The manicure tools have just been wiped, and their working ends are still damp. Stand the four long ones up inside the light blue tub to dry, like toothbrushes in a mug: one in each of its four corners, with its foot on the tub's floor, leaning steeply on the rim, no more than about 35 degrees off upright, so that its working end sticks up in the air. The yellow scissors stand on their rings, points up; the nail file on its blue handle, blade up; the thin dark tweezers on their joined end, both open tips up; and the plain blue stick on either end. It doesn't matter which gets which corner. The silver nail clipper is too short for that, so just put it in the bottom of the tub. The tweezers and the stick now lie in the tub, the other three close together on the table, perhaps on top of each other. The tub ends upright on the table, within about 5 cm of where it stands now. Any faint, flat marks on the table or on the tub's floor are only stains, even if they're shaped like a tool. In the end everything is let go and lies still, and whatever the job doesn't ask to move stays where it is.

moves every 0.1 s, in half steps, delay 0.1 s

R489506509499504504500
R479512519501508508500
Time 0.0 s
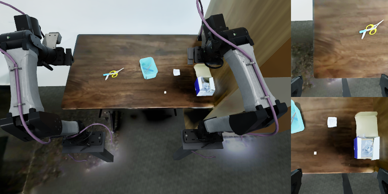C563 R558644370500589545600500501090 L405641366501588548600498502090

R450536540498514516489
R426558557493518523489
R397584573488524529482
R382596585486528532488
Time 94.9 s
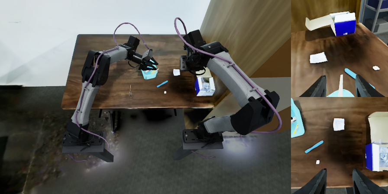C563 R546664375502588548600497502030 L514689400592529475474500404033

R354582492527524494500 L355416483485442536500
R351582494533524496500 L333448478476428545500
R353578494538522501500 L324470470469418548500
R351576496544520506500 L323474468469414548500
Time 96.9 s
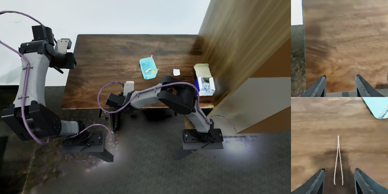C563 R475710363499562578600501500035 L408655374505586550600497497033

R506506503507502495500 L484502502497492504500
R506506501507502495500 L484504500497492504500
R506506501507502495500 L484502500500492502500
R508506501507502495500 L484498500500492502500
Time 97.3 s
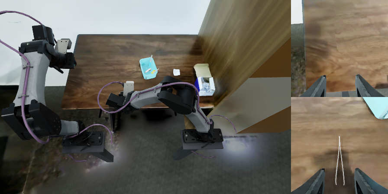C563 R475709363499562578600502500035 L408656374504587549600497497033

R508506501507502493500 L484498500500492502500
R508506501507502493500 L486498500500492502500
R508506501505502493500 L486498500502492502500
R508508501505502493500 L486500500502492502500
R508508501505502493500 L486500500500492502500
R508508501505502493500 L486500500500492502500
R508508501505502493500 L486500500502492502500
R508508501505502493500 L486500500501492504500
R508506501505502495500 L486500500499492504500
R504502499504502497500 L486500500500492502500
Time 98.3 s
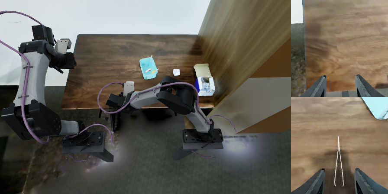C563 R475710364500561579600500500035 L408656374504587549600497498033

L486500500502492502500
L488500500502492502500
L488500500502492502500
L486500500500492502500
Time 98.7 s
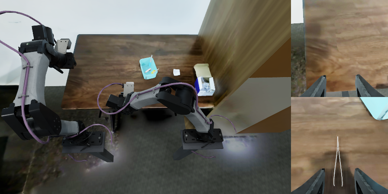C563 R475710364500560580600500500035 L407656374504587549600497498033

L488500500501494504500
L488500500501494504500
L486500500501494504500
L486500500501494504500
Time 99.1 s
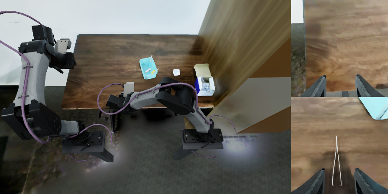C563 R476710364501560580600499499035 L407656374504587549600496498033

L488500500501494504500
L488500500501494504500
L488500500501494504500
R498508500 L486500500501494504500
R496514499 L486500500501494504500
R494528499500498502500 L488500500502494502500
R492538497 L490498501502494502500
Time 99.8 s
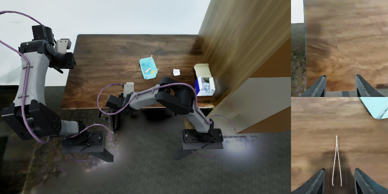C563 R476712363502560580600498499035 L407656374503587549600497498033

R492538499 L490500501502494502500
R496540497 L490500501502494502500
R500532498 L490498501502494502500
R504524497 L490498501502494502500
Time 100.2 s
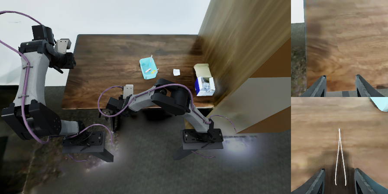C563 R474717363501560580600499500035 L407656374503587549600497499033

R506516497 L490500501
R506512497 L490500501
R506510497 L490498501
R506510497 L490498501
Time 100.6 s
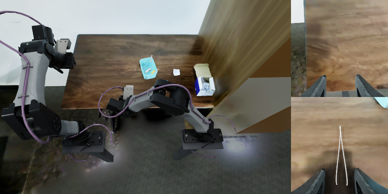C563 R474718363500560580600500500035 L407656374503587549600497499033

R506510497 L490498501
R508510497 L490500501
R508510497 L490498501
R508510497 L490500501
R508510497 L492498501
R508510497 L492498501
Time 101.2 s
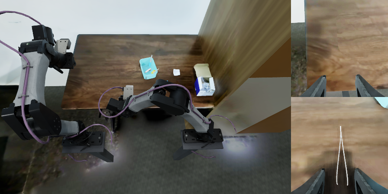C563 R474718363500560580600501500035 L407656374503587549600497499033

R506508499 L492498501
R502504498 L492498501
R502504498 L492498501
R502504498 L494498501
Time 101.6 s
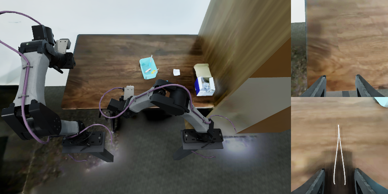C563 R475719363500559581600501500035 L407656374502587549600497500033

R500504498 L496500501
R502504498
R502504498
R500504498
